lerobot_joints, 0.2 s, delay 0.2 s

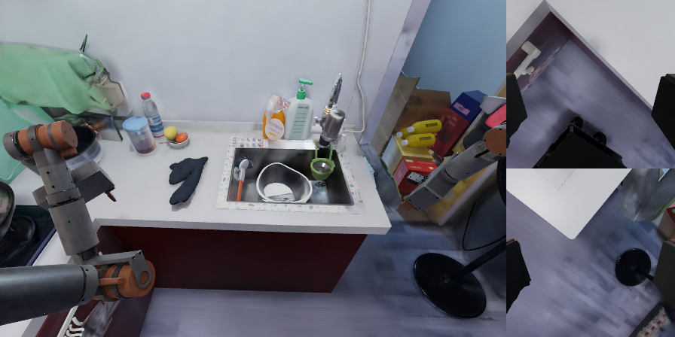R joints -71 47 102 -120 47 122 -14, 585 -459 360, 30 -1 -96, 60 -78 19, 72. L joints -122 -107 72 -118 30 127 -21, 577 455 340, 24 2 -97, 64 -76 14, 72. Torso joints 542. Base. Camera 151 -2 905, 71 1 -70, 0 -100 -1
{"right_j1.pos": -71.0, "right_j2.pos": 47.2, "right_j3.pos": 101.9, "right_j4.pos": -120.0, "right_j5.pos": 47.3, "right_j6.pos": 121.7, "right_j7.pos": -14.4, "right_grip.pos": 100, "left_j1.pos": -122.0, "left_j2.pos": -107.2, "left_j3.pos": 72.2, "left_j4.pos": -118.1, "left_j5.pos": 30.2, "left_j6.pos": 127.0, "left_j7.pos": -21.0, "left_grip.pos": 100, "t1.pos": 542.0, "forward.pos": 0.0, "left.pos": 0.0, "turn_left.pos": 0.0}

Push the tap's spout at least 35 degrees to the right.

{"right_j1.pos": -71.0, "right_j2.pos": 47.2, "right_j3.pos": 101.9, "right_j4.pos": -120.0, "right_j5.pos": 47.3, "right_j6.pos": 121.7, "right_j7.pos": -14.4, "right_grip.pos": 100, "left_j1.pos": -122.0, "left_j2.pos": -107.2, "left_j3.pos": 72.2, "left_j4.pos": -118.1, "left_j5.pos": 30.2, "left_j6.pos": 127.0, "left_j7.pos": -21.0, "left_grip.pos": 100, "t1.pos": 542.0, "forward.pos": 16.9, "left.pos": -9.4, "turn_left.pos": -0.2}
